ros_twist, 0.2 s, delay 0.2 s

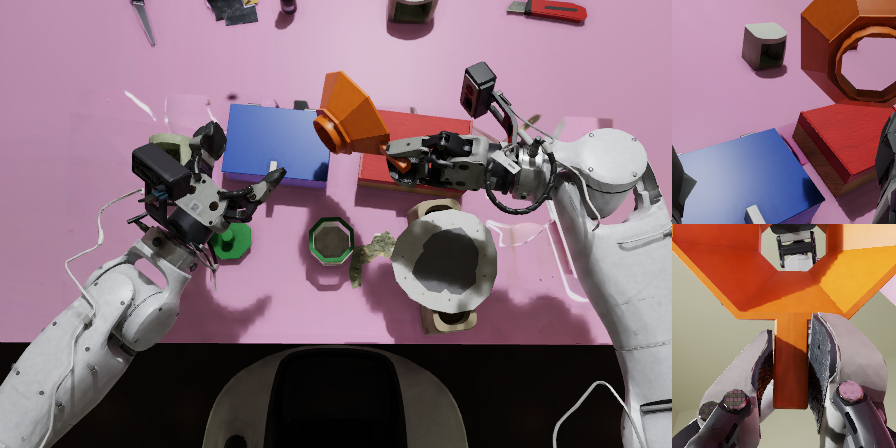R 444 -64 221, 16 98 -15, -26 -10 -96, 17. L 452 119 203, 82 -57 4, -56 -79 23, 97. Camera 229 3 925, 17 0 -98, 2 -100 0

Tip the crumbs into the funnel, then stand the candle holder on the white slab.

right_twist: {linear: {x: -0.013, y: 0.000, z: -0.022}, angular: {x: -0.30, y: -0.23, z: 0.09}}
right_gripper: {position: 0.000}
left_twist: {linear: {x: -0.004, y: 0.086, z: -0.057}, angular: {x: 0.19, y: 0.14, z: 0.33}}
left_gripper: {position: 0.102}
